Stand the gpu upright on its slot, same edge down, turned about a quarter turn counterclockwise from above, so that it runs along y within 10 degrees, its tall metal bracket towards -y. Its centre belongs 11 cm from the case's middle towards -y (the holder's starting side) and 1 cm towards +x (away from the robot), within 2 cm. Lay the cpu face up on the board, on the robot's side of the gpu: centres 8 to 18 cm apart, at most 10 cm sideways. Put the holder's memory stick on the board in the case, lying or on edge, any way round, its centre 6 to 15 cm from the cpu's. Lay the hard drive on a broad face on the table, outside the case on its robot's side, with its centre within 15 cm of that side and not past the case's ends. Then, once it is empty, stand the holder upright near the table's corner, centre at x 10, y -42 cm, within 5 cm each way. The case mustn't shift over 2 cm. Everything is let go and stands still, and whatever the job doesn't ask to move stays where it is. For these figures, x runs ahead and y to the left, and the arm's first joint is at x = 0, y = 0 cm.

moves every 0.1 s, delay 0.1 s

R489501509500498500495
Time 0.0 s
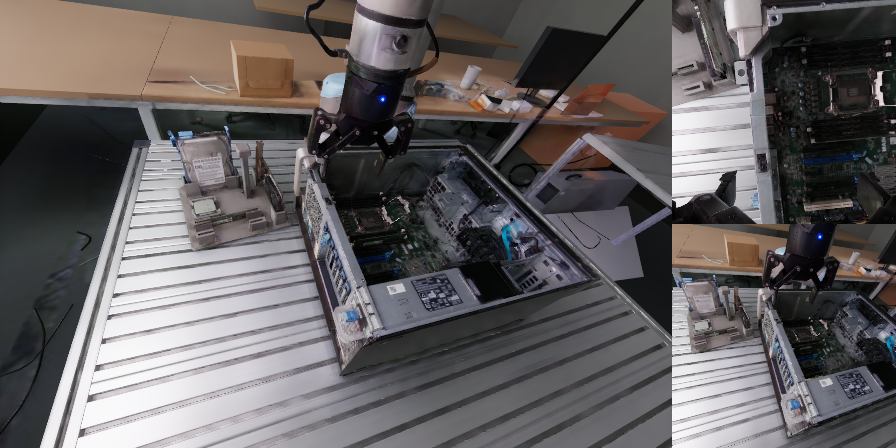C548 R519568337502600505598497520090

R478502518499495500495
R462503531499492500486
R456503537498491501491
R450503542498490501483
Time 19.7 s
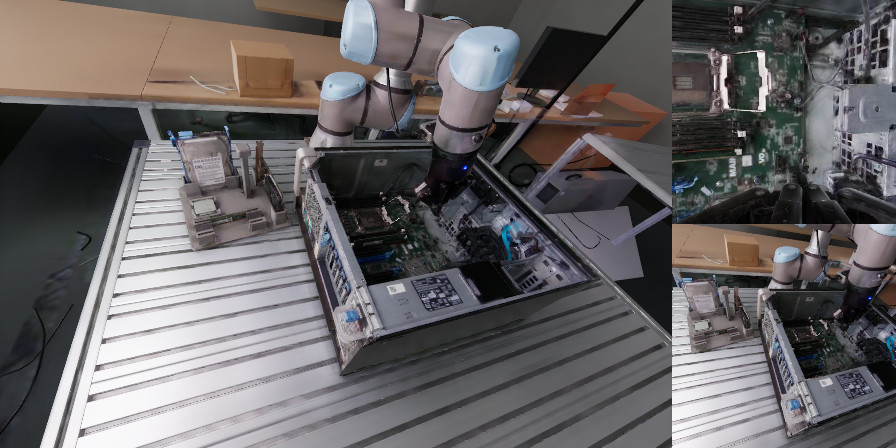C548 R573593351527596508592472528000

R500504500
hold
hold
hold
R492486499499500505514
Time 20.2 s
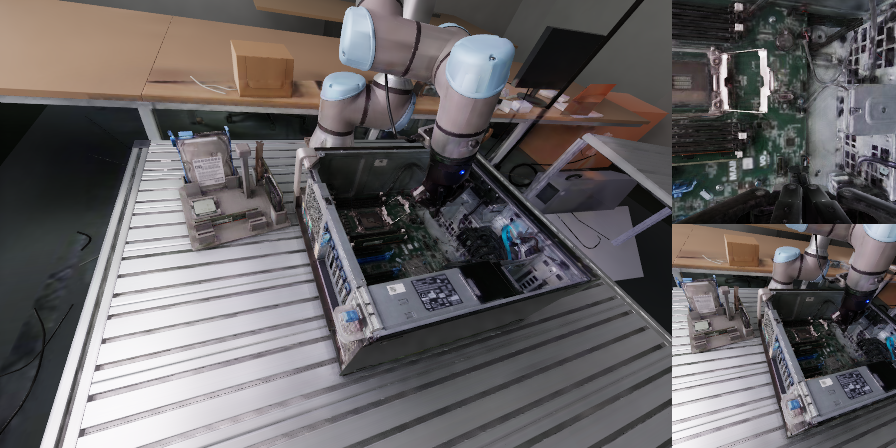C548 R573595351527596508592472528000

R485472498497499509505
R473454497495498515512
R467447498494497517500
R454449502494497516515
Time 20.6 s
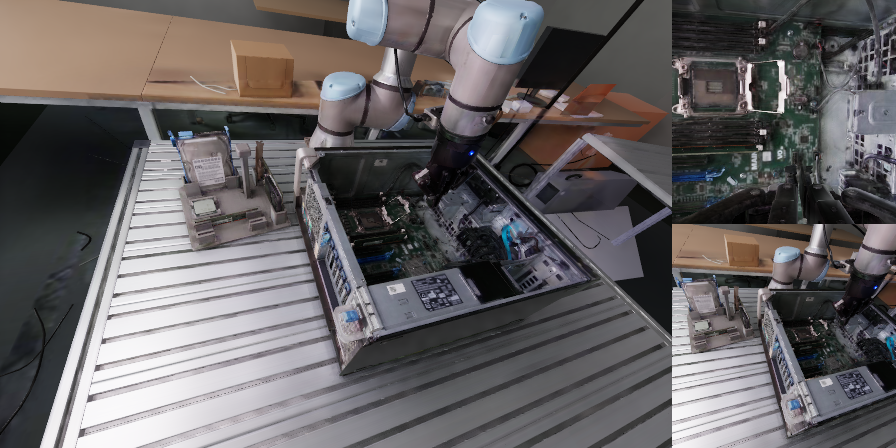C548 R567584350515599505594485530010

R446458506495497513507
R436476512497496507512
R433487515499496504506
R431498519500496500510
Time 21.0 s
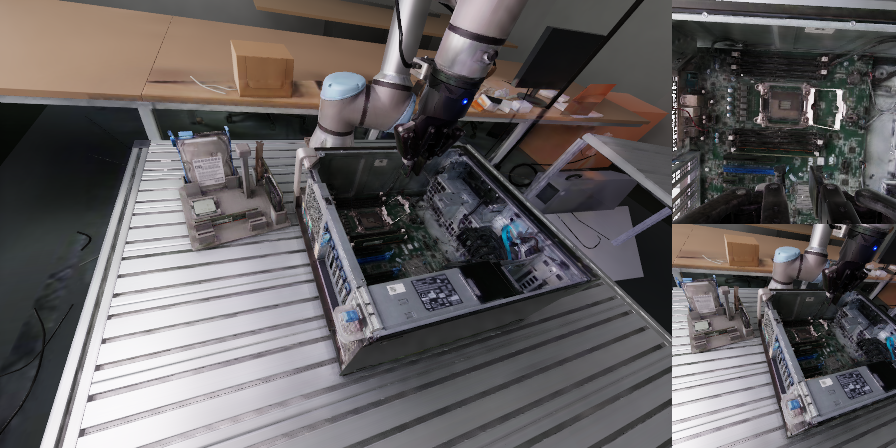C548 R547571353500600500594500535024

R432500519500496500505
R432501519500496500509
R431501519500496500505
R431500519500496500509
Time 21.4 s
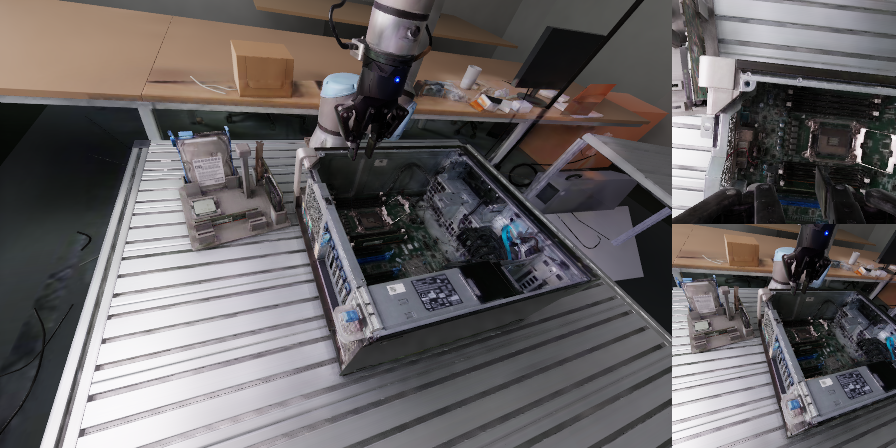C548 R522570359500600500592500540034

R431501520500496500505
R432501519500496500510
R432501520500496500505
R438513518500497500506
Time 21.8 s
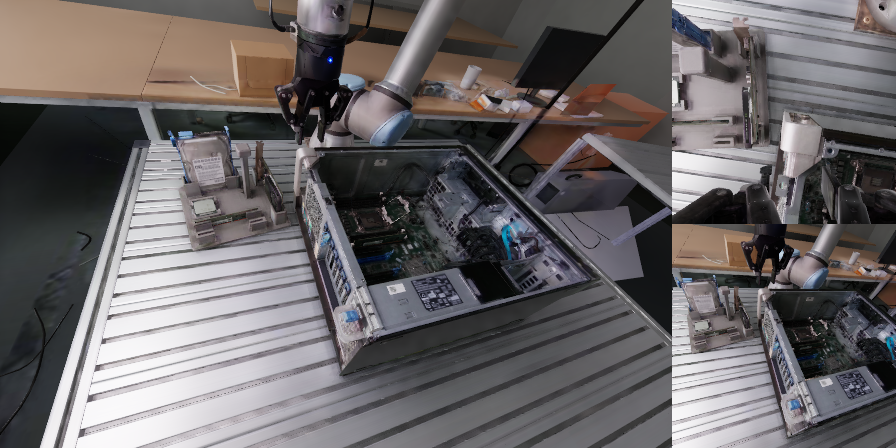C548 R497570367499600500590501544044

R445526518500497500500
R466537512
R482537508
R496524503
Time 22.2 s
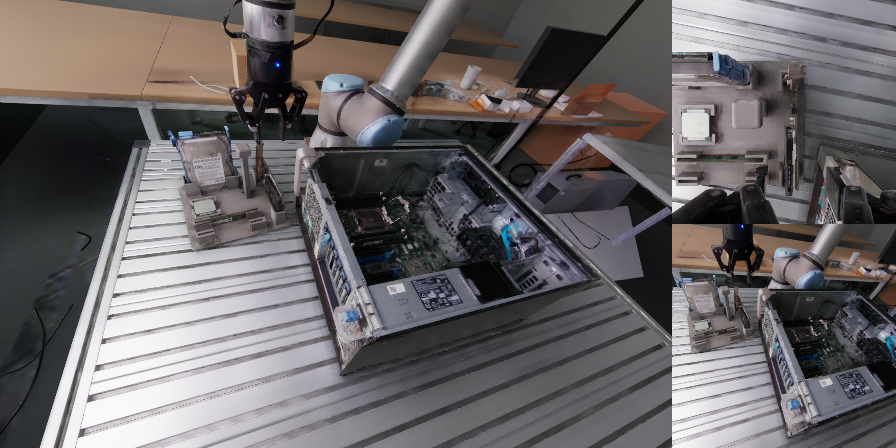C548 R480579372499600500588501547048

R498511502
hold
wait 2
R502513499500500499491
R503526499499500499491
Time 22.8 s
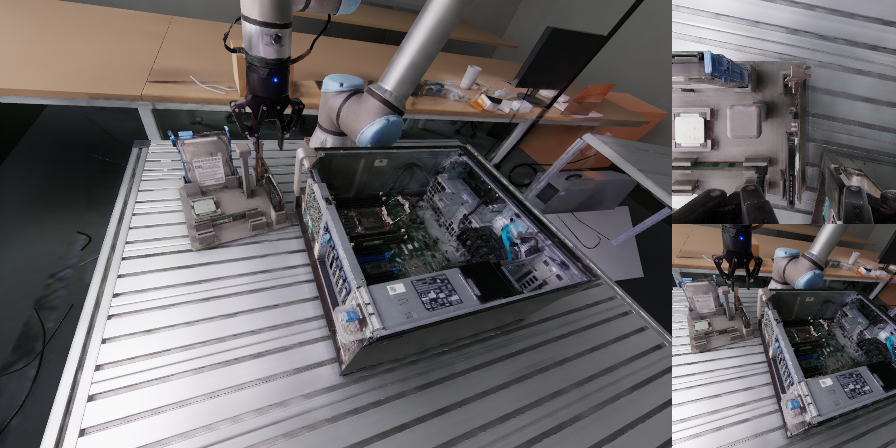C548 R479584373499600500588501547047

R503537499499500499489
R501538499
R500538499500499500495
R500537499
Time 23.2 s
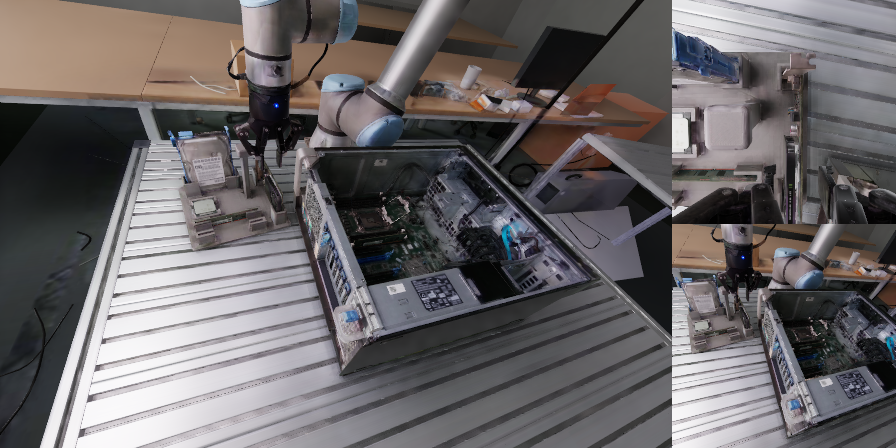C548 R480596372500600499588500547036

R500534500
R500532500
R500522500
R500514500
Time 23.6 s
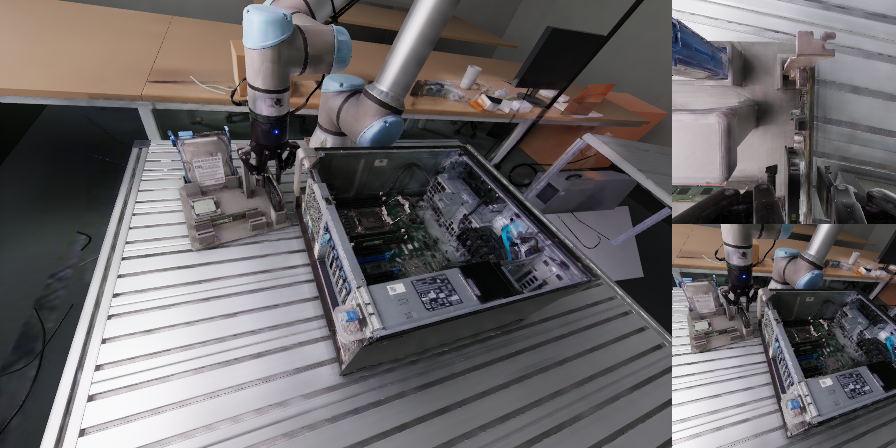C548 R480608372500600499588500548034

R500504500500501500467
R500502500500501500467
R500500500500500500469
R500500500500500500485
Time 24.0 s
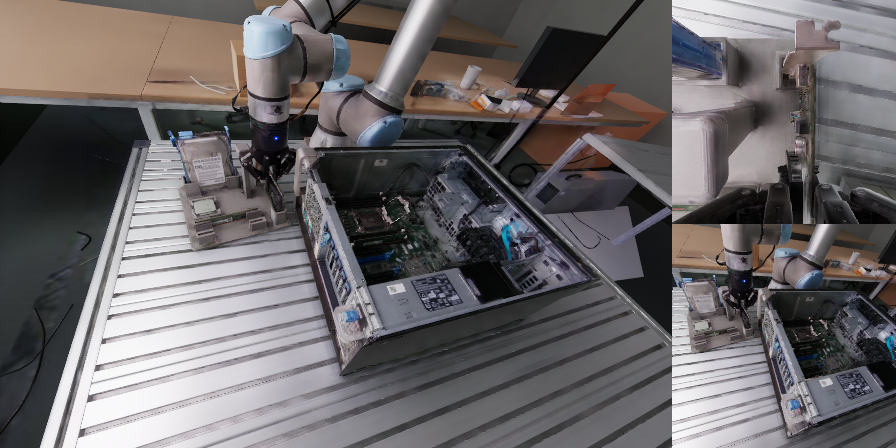C548 R480610372500600499588500547016

R500500500500500500485
R500500500500500500485
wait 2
R500484500
R500467500
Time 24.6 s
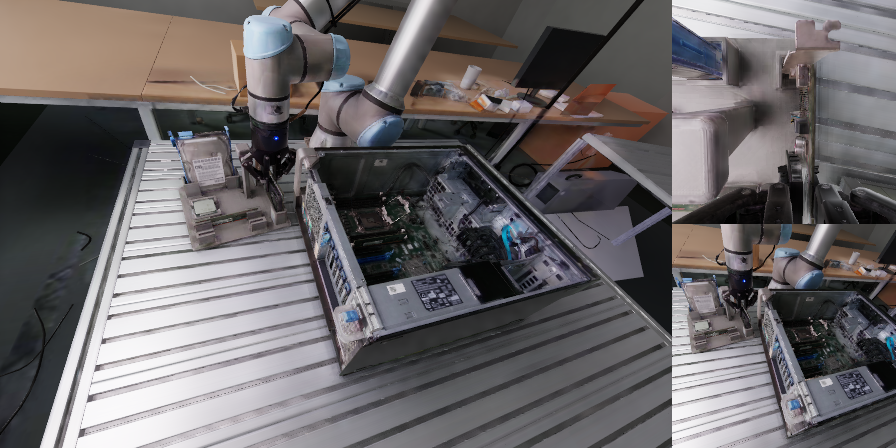C548 R480610372500600499588500547016

R498444499
R498434499
R496426499
R495426500
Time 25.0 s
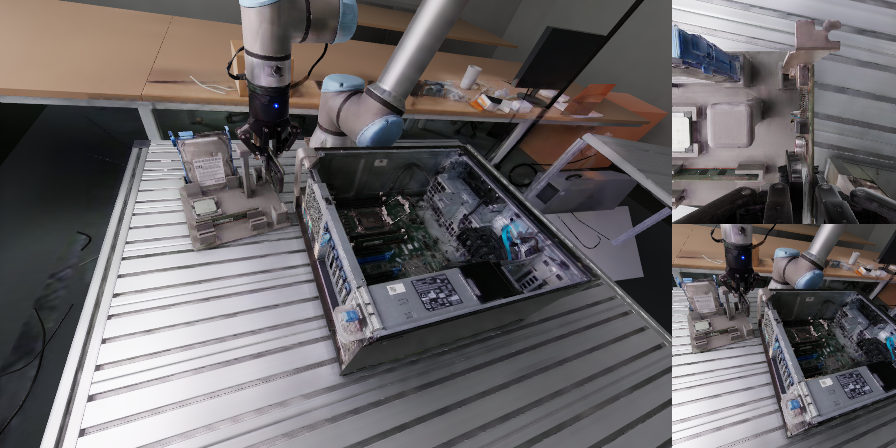C548 R480591372500600499588500548016

R499427497500497500490
R504428494500494500490
R527448481500482500490
R545467472500473500490
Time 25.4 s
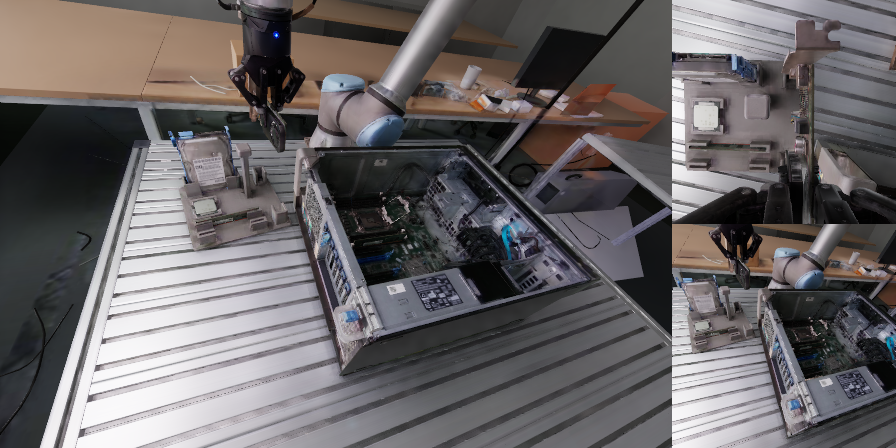C548 R481565371501600499585500552016

R562490464500465500490
R562496464501465499490
R564502464501465499490
R564501463501465499490
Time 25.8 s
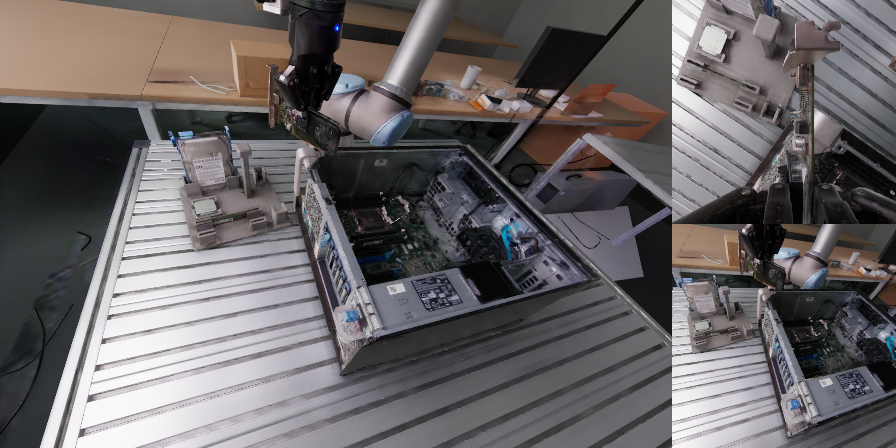C548 R501560359502600500557499582016

R564502463500465500490
R564502463500465499490
R564502464500465499490
R564501463501465499490
